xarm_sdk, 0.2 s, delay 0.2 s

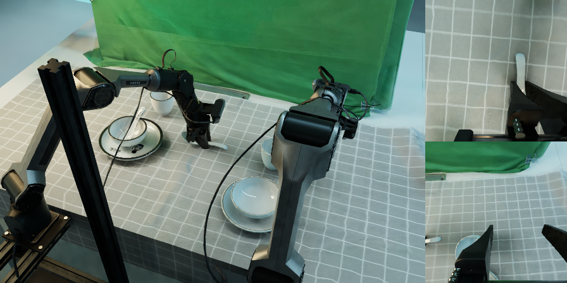R 459 -304 132, 53 -1 -85, -2 -100 0, 99. L 414 18 14, 4 -34 -94, -99 -12 0, 19. Camera -417 -340 838, 69 28 -67, 37 -93 0
right.set_servo_cartesian([458.5, -304.4, 131.9, -179.8, -31.9, -1.1])
right.set_gripper_position(846)
left.set_servo_cartesian([413.9, 17.5, 13.7, 179.9, -19.9, -83.2])
left.set_gripper_position(159)

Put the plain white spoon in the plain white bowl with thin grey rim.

right.set_gripper_position(849)
left.set_servo_cartesian([412.7, 18.5, 49.9, 179.8, -19.8, -83.8])
left.set_gripper_position(0)
